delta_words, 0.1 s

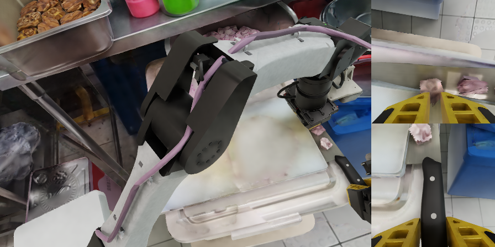R 254 546 171, -20 70 69, 96 0 28, 23. L 187 530 331, 14 99 9, 36 4 -93, 10. Camera 561, -14 83 54, 99 17 0

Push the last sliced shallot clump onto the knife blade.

R right 0 close 23 L left 3 up 7 away 3 ccw 1 tipright 1 open 1
